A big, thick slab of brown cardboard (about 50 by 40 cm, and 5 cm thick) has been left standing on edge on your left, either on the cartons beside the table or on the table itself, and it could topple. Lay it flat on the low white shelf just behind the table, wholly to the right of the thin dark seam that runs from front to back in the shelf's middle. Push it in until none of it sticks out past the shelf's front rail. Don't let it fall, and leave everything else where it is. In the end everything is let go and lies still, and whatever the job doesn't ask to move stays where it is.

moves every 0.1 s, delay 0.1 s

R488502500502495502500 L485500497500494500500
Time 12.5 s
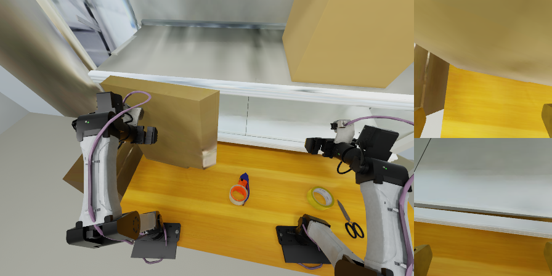C551 R614625344500553585600501499094 L433619345497584555600505498094

R476505499505490504500 L470500493500488500500
R470506499506487505500 L463500492500485500500
R463503499508484506500 L461500489500484500500
R461499501509484506500 L462500487500484500500
R462499502509484506500 L464500486500484500500
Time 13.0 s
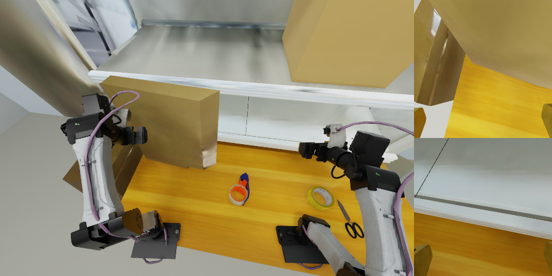C551 R604629344487549586599505513094 L420619341486584553598505518094

R462499502509484507500 L464500483500484500500
R462499502510484507500 L464500481500484500500
R464498501509485507500 L465500481500484500500
R462497501510485507500 L467500478500484500500
R462496502510485508500 L467500476500484500500
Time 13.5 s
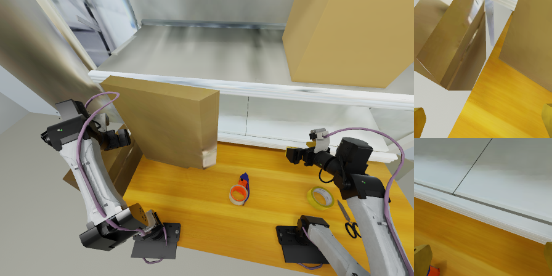C551 R590632344467540585594509532094 L405619334474584548591505540094

R464497501510485508500 L469500476500484500500
R464496502510485508500 L471500474500484500500
R462495501511485508500 L471500472500484500500
R463493501510485507500 L473500472500485500500
R463493501511485507500 L474500469500484500500
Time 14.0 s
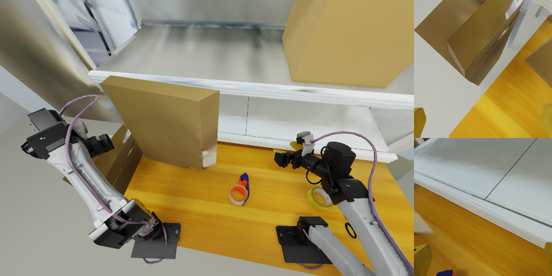C551 R575636345448530580585513551094 L392619323463584541579505561094

R463492502511485508500 L475500468500484500500
R464494501510485508500 L477500469500485500500
R463495502510485508500 L479500467500484500500
R462494502510484508500 L480500465500484500500
R463492501511485508500 L482500466500485500500
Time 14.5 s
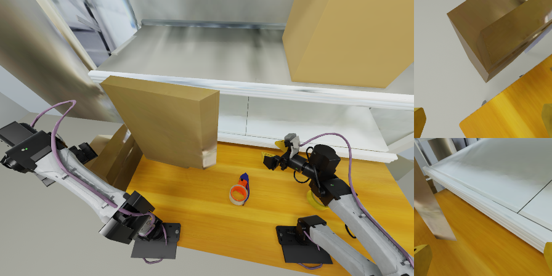C551 R561637346432519570573513567094 L382619310455584531563505578094

R463490501511485508500 L484500464500484500500
R463491501511485508500 L485500462500484500500
R465488500511486508500 L487500463500484500500
R461490500512484509500 L492500476500490500500
R458491500512483509500 L497500491500496500500
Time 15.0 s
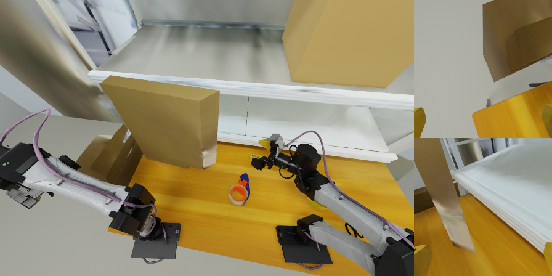C551 R547639348419510558558512580094 L376619296449584520544505590094

R466490499511486508500 L500500498
R466489499511486509500
R466485499512486509500
R464488500511485509500
R468484501510487508500
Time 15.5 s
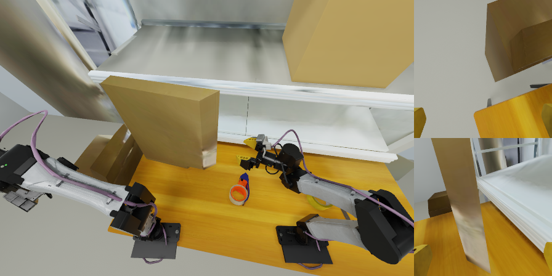C551 R532644350409501542542510590094 L376619295449584520544505590094

R473477501511489508500
R477476500510490508500
R481482500508492506500
R484488499506493505500
R486490499504494504500
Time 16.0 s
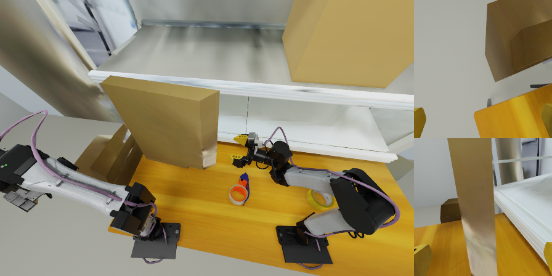C551 R524640351406492532532504595094 L376619295449584520544505590094

R487491500504494504500
R487491500503495503500
R487493500503495503500
R489493499502496502500
R492494500501497502500
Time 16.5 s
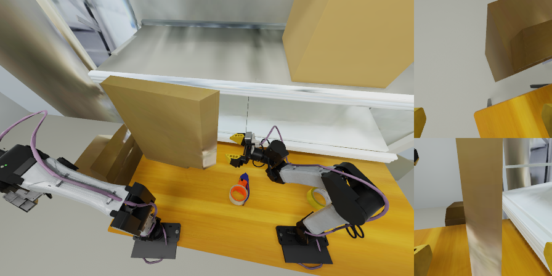C551 R520639351404489527527502596094 L376619295449584520543505590094

R494495500
R495495500
R495496500
R495496500
R495497500
R495497500
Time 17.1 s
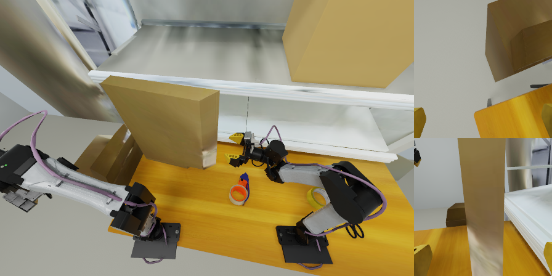C551 R520639351404488526526502597094 L376619295449584520543505590094

R496497500
R497498500
R497498500
R497498500
R497498500
R497498500
R497498500
hold
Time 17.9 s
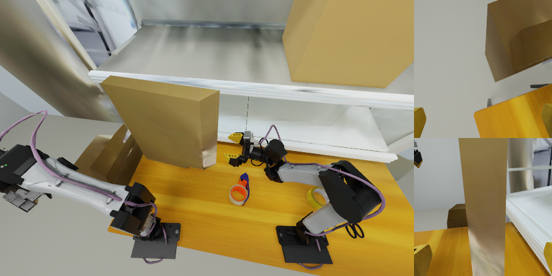C551 R519638351404488525525502597094 L376619295449584520543505590094

hold
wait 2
R485500503501500501500
R470500505501499502500
R468500506
R467500510501502503500
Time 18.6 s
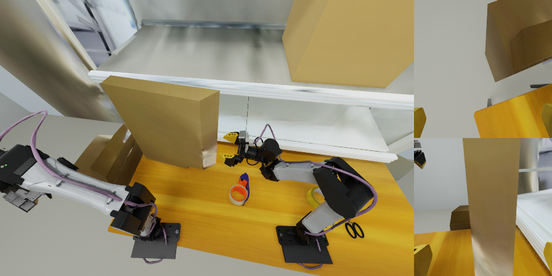C551 R510639351403487521521502598094 L376619295449584520543505590094

R470498514501504503500
R472498514501504503500
R476498513501504502500
R481499512501504502500
R483499511500504502500
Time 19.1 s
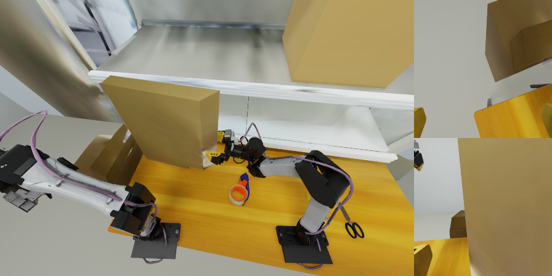C551 R498638354404484521521501598094 L376619295449584520543505590094

R487501509500504501500
R490501508500504501500
R492501508500503500500
R492501508500503500500
R493502507
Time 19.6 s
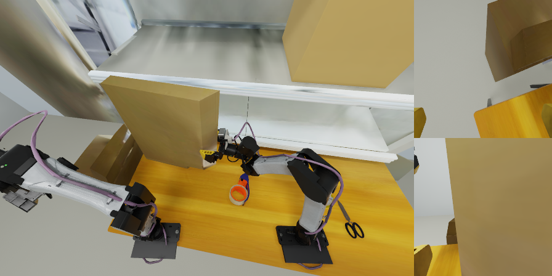C551 R493637356404482521522501598094 L376619295449584520543505590094

R492504506499503499500
R492505507499503499500
R494506507499503498500
R496507506499502498500
R497507503499502498460
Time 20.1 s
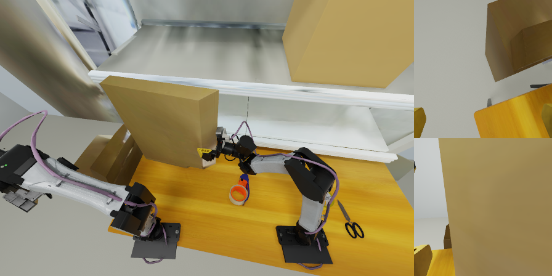C551 R491637358404481522523501597094 L376619295449584520543505590094

R497507502498501498460
R497507502499501498460
R498507502499501498460
R498507502499501498460
R498507502499501498460
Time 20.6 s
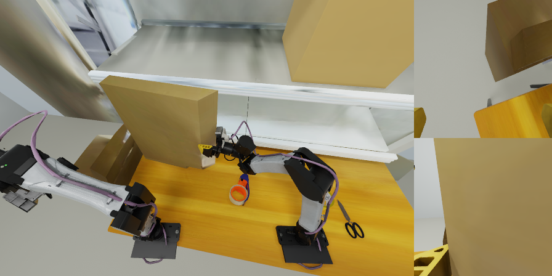C551 R491637358405481523523500597055 L376619295449584520543505590094

R498507502499501498460
R498507502
R498507502
R498507502
R499507502
R499507502
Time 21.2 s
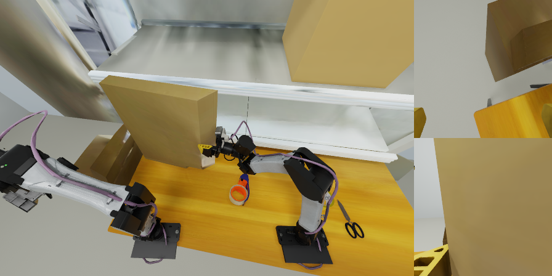C551 R490637358405481523523500597055 L376619295449584520543505590094

R499507501
R500507501
R500507501
R500507502
R500507501
R500507501
R500507501
R500507501
R500507502
R500507501
R500506502
R500507501
R500506501
R500506501
R500506501
R500506501
R500506501
R500507502
R500506502
R500506501
R500503501499501499490
R501499501500501500490
R501494501502501501490
R502489500503501502490
R503482498504501504490
R504475497506501505490
R505467494507501506490
R506458492509501507490
R507452490510501508490
R509445488511500509490
R510442488512500510490
R512440488512499510490
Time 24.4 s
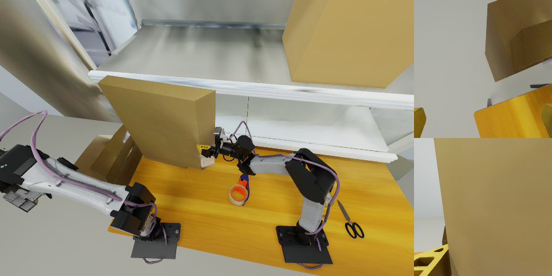C551 R490635357405482524524500597055 L376619295449584520543505590094

R512442489512499511490
R512443489512499511490
R511444489512499512490
R511444490512499512490
R511444490513499512490
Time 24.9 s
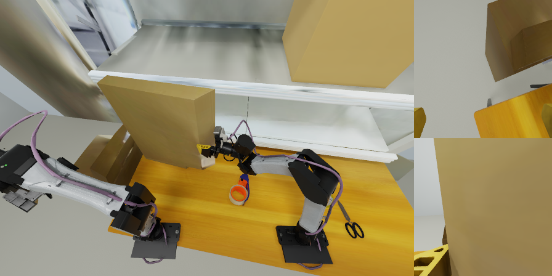C551 R490635356404483524525500597055 L376619295449584520543505590094

R512444490513499512490
R511444490513499512490
R511444490513499512490
R511444490513499512490
R511444490513499512490
R511444490513499512490
R511446490512499512490
R510449491512499512490
R509452492512499512490
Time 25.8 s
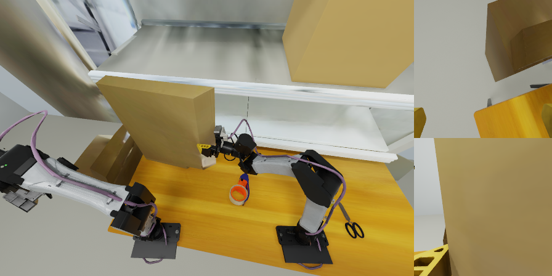C551 R490632355404483523524499597055 L376619295449584520543505590094

R509456494512500512490
R509458494511500512490
R509458494511500512490
R509458494511500512490
R509458495511500512490
R509458495512500512490
R509458495512500512490
R509457495512500512490
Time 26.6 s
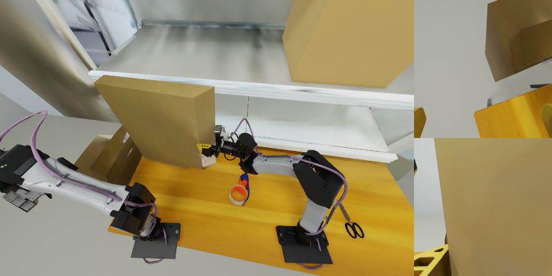C551 R490632355404483523523499597055 L376619295449584520543505590094

R509457495511501512490
R509457495511501512490
R509457495512501513490
R510457495512501513490
R510456495512501513490
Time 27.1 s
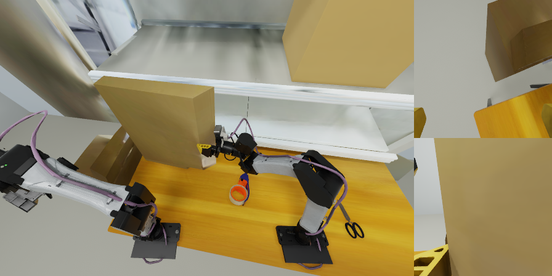C551 R490632355404484522523500597055 L376619295449584520543505590094

R510456495512501513490
R508451491516500512490
R506447487519500511490
R503438480525500509490
R500430474530499508490
R497421467535498507490
R500430473530498508490
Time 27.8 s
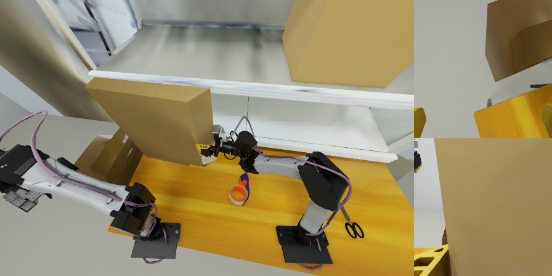C551 R488625351403484518521484597055 L376619295449584520543505590094

R500431472531498507490
R499431472532498507490
R496427471535499505490
R495419470537498506490
R500430477530499508490
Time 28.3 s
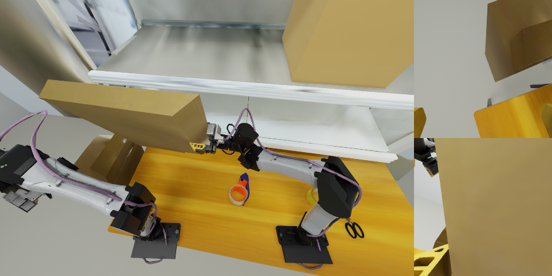C551 R482608342402485508514456588055 L376619295449584520543505590094

R502427478530499509490
R504434488531500508490
R502437496534501507490
R507453506536502505490
R510473516536503503490
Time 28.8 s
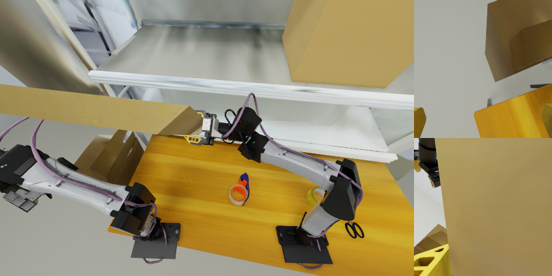C551 R481586336402482499512430570055 L376619295449584520543505590094

R516500529533505499490
R519519538530507495490
R514519532522506497490
R517517526521507497490
R522516523522507498490
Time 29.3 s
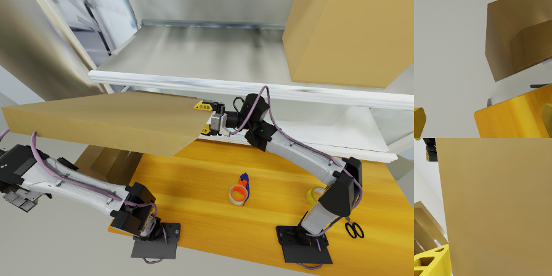C551 R489589347401490501510412546055 L376619295449584520543505590094

R524514518522506499490
R532511515522509499490
R541502514523512500490
R541491508524512502490
R544481503525514503490
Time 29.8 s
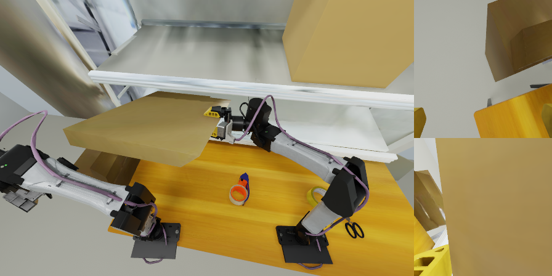C551 R499604354401501510502406534055 L376619295449584520543505590094

R546479500525516504490
R541481498522515504490
R542484498521517504490
R543486498520518503490
R540488498518518503490
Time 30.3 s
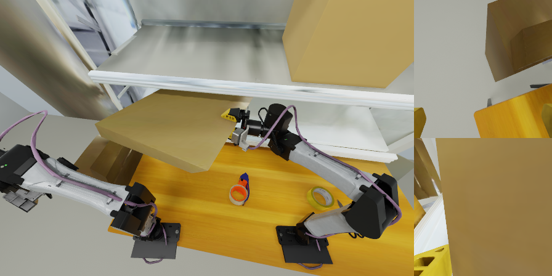C551 R515605352404502528503402518055 L376619295449584520543505590094

R542485499518519504490
R544484498519519505490
R544485498519518505490
R545485498519519506490
R545483499520519506490
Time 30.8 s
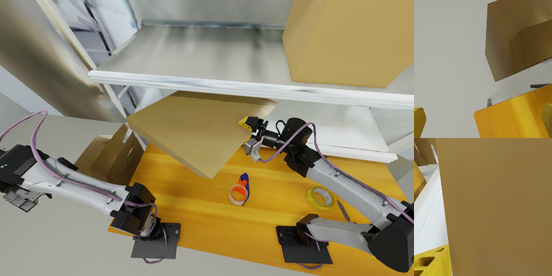C551 R531610349413504548502401510055 L376619295449584520543505590094

R546482498521519506490
R547480499522518506490
R548478500524518507490
R548477499524518507490
R533472499522513506490
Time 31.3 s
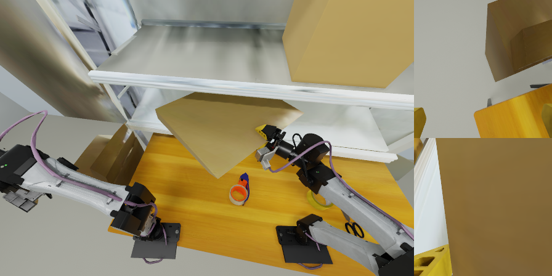C551 R548617348426501567501400503055 L376619295449584520543505590094

R533471499523512505490
R537471499525512504490
R544476498525513503490
R535474497523511503490
R533472497524510502490
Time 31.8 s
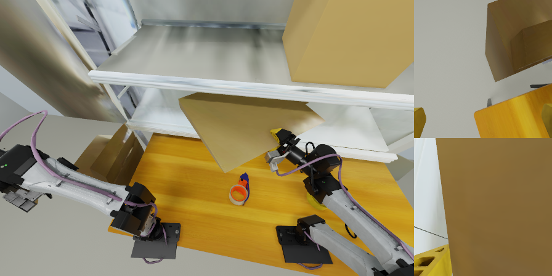C551 R564620350440496580500400495055 L376619295449584520543505590094

R534471497524510501490
R540473496525511499490
R534471496524510499490
R534472496523510498490
R534474496522509497490
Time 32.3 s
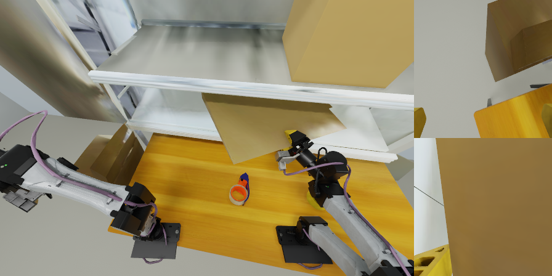C551 R579622352454491588497401488055 L376619295449584520543505590094

R537476496521510495490
R531477496520509496490
R531480498518509496490
R533484499516509495490
R537487500514510495490
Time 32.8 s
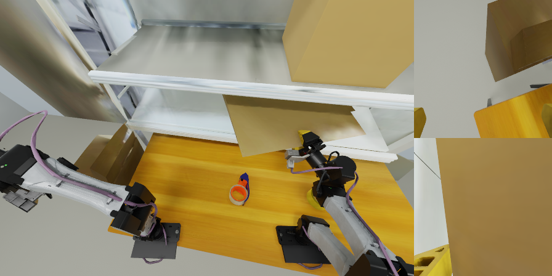C551 R593624354465486593493402483055 L376619295449584520543505590094

R532485499514510495490
R531486499512510496490
R532488500512509496490
R537490501511510497490
R531489501511509497490
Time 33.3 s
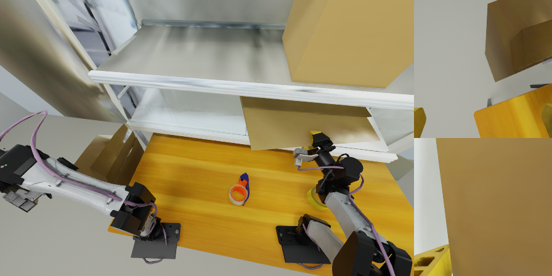C551 R608628357479488597491401486055 L376619295449584520543505590094

R531491501509509499490
R531492502509509499490
R535495504508510500490
R531492503509509499490
R519498500511506497490
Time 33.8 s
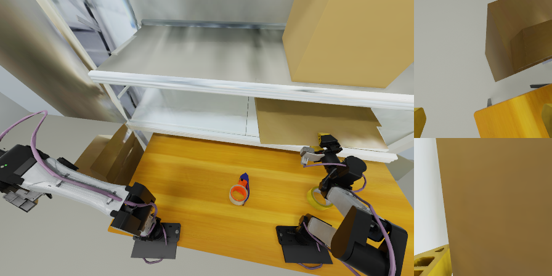C551 R622637360492495600496400494055 L376619295449584520543505590094

R508501498513503494490
R502498496515501493490
R500499494514500493490
R499493494514500493490
R498486493515500492490
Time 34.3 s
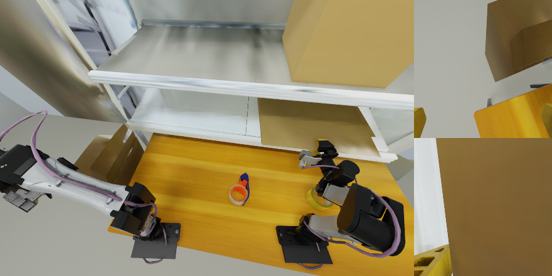C551 R624649361495497600499400497055 L376619295449584520543505590094

R498484493513500493490
R498486493511500495490
R499488494509500496490
R499491495508500497490
R499493495507500497490
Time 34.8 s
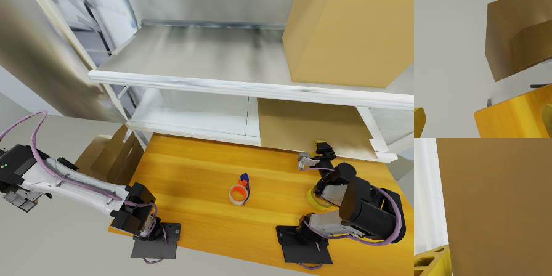C551 R624650361495496600499400496055 L376619295449584520543505590094

R499495495506500498490
R499497495504500498490
R499499495504500498490
R499499495504500498490
R499498495504500498490
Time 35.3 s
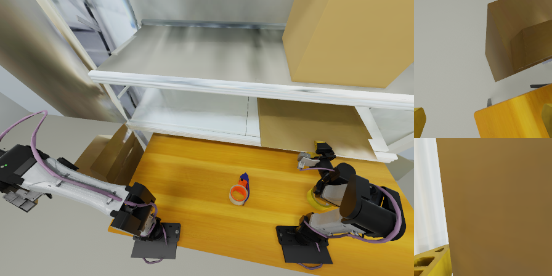C551 R624651361495495600499400495055 L376619295449584520543505590094

R499498495504500498490
R499498495504500498490
R499498495504500498490
R499498495504500498490
R499498495503500498490
R499498495503500498490
R499497495503500498490
R499497495503500498490
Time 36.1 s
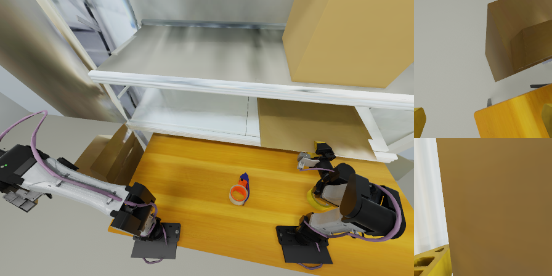C551 R624651361495495600499400495055 L376619295449584520543505590094

R499497495503500498490
R499497495503500498490
R499497495503500498490
R499496497503500498490
R500496499503500498490
R500495500503500499490
R500495500503500499490
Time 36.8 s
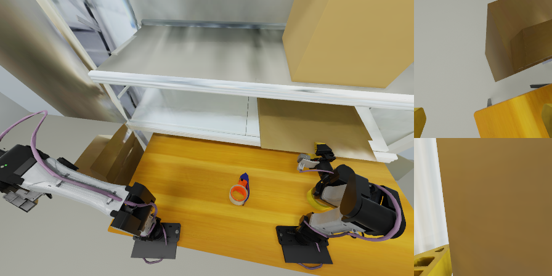C551 R624652360495495600499400495055 L376619295449584520543505590094

R500494500
R500494500502500498490
R500494500
R500494500
R500494500
R500494500
R500494500
R500495500
R500495500502500499520
R500495500502500499520
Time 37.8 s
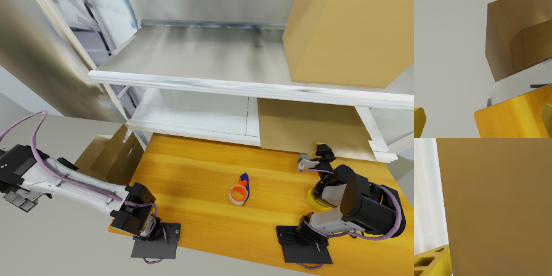C551 R624652360495494600499400494056 L376619295449584520543505590094

R500495500502500499518
hold
R501504501
R501504501
R501503495491503503500
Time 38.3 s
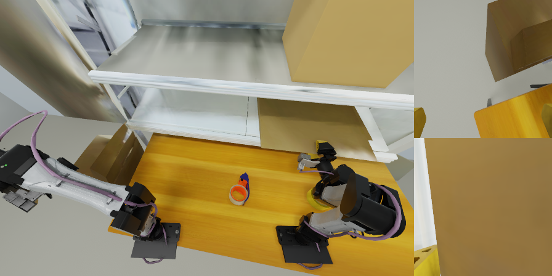C551 R624649360494491599496401491073 L376619295449584520543505590094

R501502489483506504500
R501503484476509505500
R504515484470511508500
R506533486463513512491
R506545485458513514491
